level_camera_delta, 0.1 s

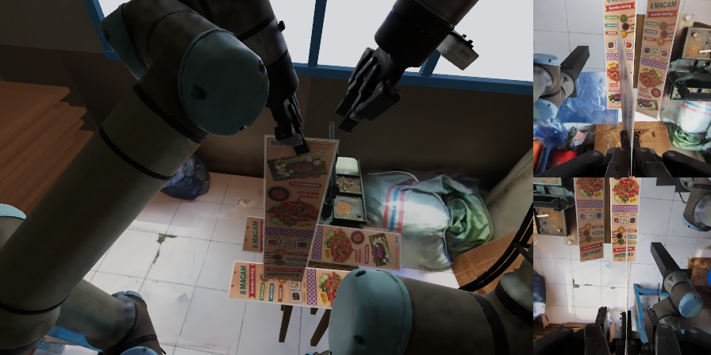R 134 258 383, -38 93 3, -9 0 -100, 39. L 68 325 386, 42 91 -4, 9 0 100, 3. Camera 1579, 1 73 69, 100 -1 0

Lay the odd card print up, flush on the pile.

R498503500500500500501 L500499500500500500497
